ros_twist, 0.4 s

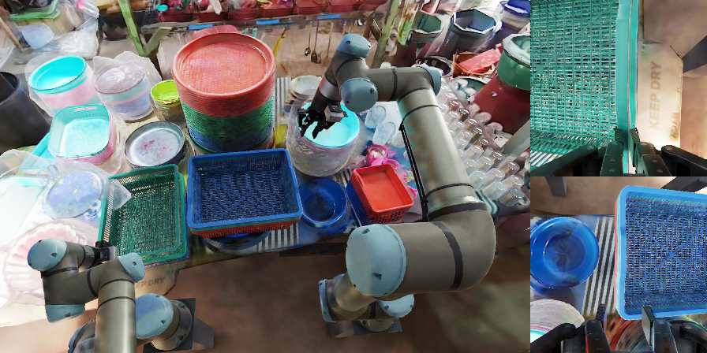R 482 -164 1021, 0 27 -96, -7 96 27, 40. L 191 530 755, 24 -2 -97, -96 -13 -24, 10. Camera -148 14 1702, 57 -3 -82, -7 -100 -2

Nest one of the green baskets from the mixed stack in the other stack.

right_twist: {linear: {x: -0.001, y: 0.000, z: 0.000}, angular: {x: 0.00, y: 0.01, z: 0.00}}
right_gripper: {position: 0.040}
left_twist: {linear: {x: 0.001, y: -0.006, z: -0.101}, angular: {x: 0.00, y: 0.00, z: 0.00}}
left_gripper: {position: 0.000}
